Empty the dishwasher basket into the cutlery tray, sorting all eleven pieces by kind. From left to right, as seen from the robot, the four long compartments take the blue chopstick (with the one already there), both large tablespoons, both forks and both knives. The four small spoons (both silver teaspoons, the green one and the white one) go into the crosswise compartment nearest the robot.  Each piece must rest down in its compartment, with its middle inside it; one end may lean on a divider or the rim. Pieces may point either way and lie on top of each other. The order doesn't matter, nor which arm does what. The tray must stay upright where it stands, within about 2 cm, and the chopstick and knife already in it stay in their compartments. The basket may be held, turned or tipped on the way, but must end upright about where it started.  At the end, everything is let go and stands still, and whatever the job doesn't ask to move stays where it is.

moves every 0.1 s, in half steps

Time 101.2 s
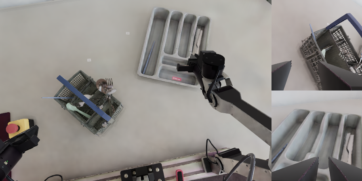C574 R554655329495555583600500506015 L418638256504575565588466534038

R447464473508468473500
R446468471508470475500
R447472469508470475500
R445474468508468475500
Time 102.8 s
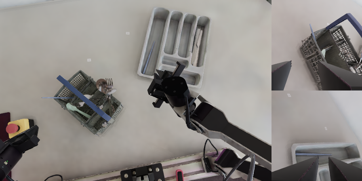C574 R516642305468556576537433565015 L418638256504575565588466534038

R447486467508470475500
R445488467508470475500
R444488464506468473500
R444488464508468473500
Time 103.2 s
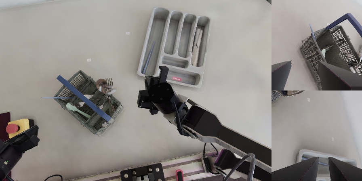C574 R507640299463559572509425566015 L418638256504575565588466534038

R444486464508468475500
R444490464508468475500
R444488464508468475500
R444490464508468475500
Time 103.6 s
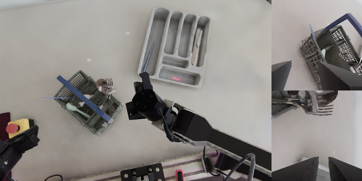C574 R497639292459563567481423561015 L418638256504575565588466534038

R445488462508468475500
R443490462507468477500
R445490462508470480500
R462492474506480487500
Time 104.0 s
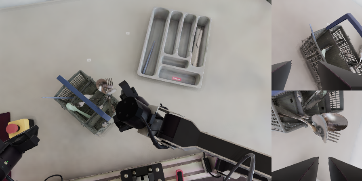C574 R488637286456566561458425551015 L418638256504575565588466534038

R469494478504484489500
R470494480504484489500
R469494478505484489500
R474494482505488491500
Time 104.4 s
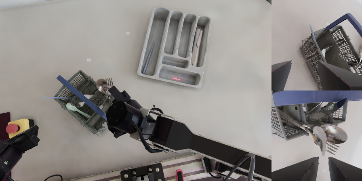C574 R484637283456567559448427544015 L418638256504575565588466534038

R479496485502490492500
R481496486502490494500
R481496486502490494500
R482496484502490494500
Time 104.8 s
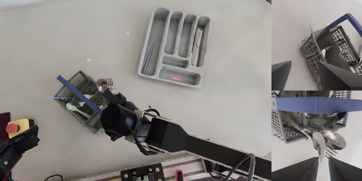C574 R482636281456569558442429540015 L418638256504575565588466534038

R482496484502492494500
R485496487501494496500
R490498493
R493498496
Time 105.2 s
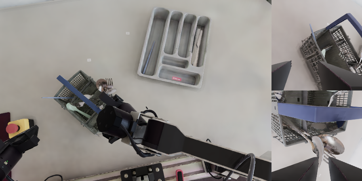C574 R480636280456569557440430538015 L418638256504575565588466534038

R495498496
R495498494
R495500494
R495500494
hold
